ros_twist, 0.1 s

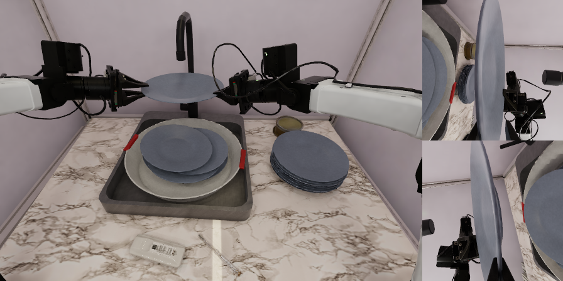R 461 -20 285, 47 83 -30, -19 -24 -95, 3. L 456 184 296, 46 -86 -23, 11 -20 97, 24. Camera -79 1 563, 77 -1 -64, 0 -100 2

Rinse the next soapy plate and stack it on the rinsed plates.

right_twist: {linear: {x: 0.003, y: -0.025, z: 0.000}, angular: {x: -0.02, y: 0.00, z: -0.05}}
right_gripper: {position: 0.000}
left_twist: {linear: {x: -0.005, y: 0.053, z: 0.020}, angular: {x: 0.05, y: 0.02, z: 0.09}}
left_gripper: {position: 0.024}
